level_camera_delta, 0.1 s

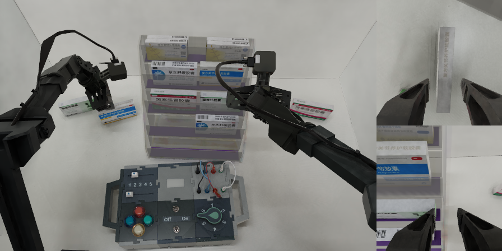R 170 619 447, 4 72 70, 100 -1 -5, 26. L -261 752 518, 23 97 10, 31 3 -95, 37. Camera 862, 0 87 50, 100 0 0

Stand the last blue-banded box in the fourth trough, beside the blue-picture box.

R500513514500500500495 L505526502499500500495
